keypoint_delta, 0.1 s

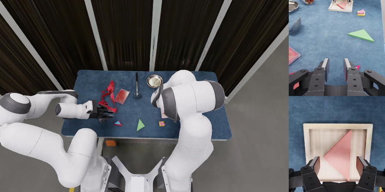R 193 1092 572, 0 100 0, 7 0 -100, 59. L -218 1026 495, 79 58 20, 24 1 -97, 24. Camera 1127, 1 85 53, 100 -1 0

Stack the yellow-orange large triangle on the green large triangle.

R503499501501500504501500495 L499500501502500495500500503
